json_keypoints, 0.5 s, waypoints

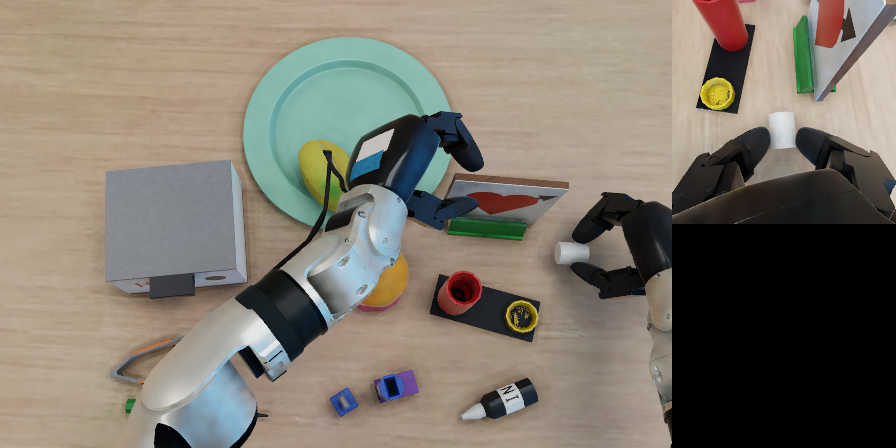R 301 -243 40, 8 49 -87, 99 -15 0, 21, tips -7 67 133, -8 96 127, -46 39 61. L 354 -109 121, -10 -77 -62, 98 -18 6, 27, tips 3 68 124, 3 101 130, 44 45 57. Camera 145 10 728, 27 1 -96, -1 -100 -2
{"right": {"points": [290.9, -302.0, 144.2, 280.3, -239.5, 40.2, 320.9, -245.8, 40.4], "thumb": [-6.8, 66.9, 132.6], "index": [-8.0, 95.6, 127.3], "middle": [-46.3, 39.3, 60.8]}, "left": {"points": [365.5, -16.4, 195.9, 376.7, -113.6, 122.5, 330.7, -105.3, 119.5], "thumb": [2.7, 67.6, 124.0], "index": [3.2, 101.2, 130.1], "middle": [44.0, 45.4, 57.2]}}

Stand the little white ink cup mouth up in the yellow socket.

{"right": {"points": [272.5, -242.8, 176.2, 276.2, -229.5, 56.5, 297.9, -230.3, 59.0], "index": [-8.0, 95.8, 127.3]}, "left": {"points": [372.8, 12.4, 221.8, 379.4, -84.9, 146.8, 327.9, -68.8, 141.0], "thumb": [2.7, 67.8, 124.0], "index": [3.1, 101.0, 130.0]}}
